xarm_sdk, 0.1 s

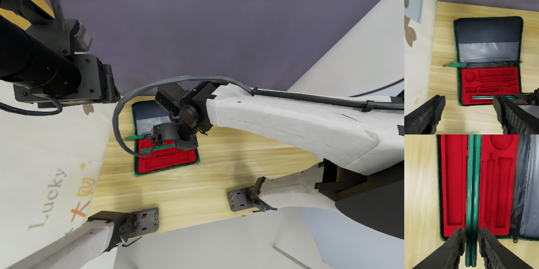R 229 28 123, 6 27 -96, 100 5 8, 13. L 276 180 317, 46 1 -89, 1 -100 -1, 50. Camera 53 13 518, 44 -17 -88, -18 -98 9
right.set_servo_cartesian([228.5, 28.3, 122.9, 175.3, -15.7, 94.0])
right.set_gripper_position(134)
left.set_servo_cartesian([275.8, 180.0, 317.4, -179.2, -27.5, 0.2])
left.set_gripper_position(527)

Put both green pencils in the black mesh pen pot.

right.set_servo_cartesian([244.3, -24.2, 150.0, 173.2, -0.6, 96.9])
right.set_gripper_position(85)
left.set_servo_cartesian([275.9, 180.0, 317.4, -179.2, -27.5, 0.2])
left.set_gripper_position(526)
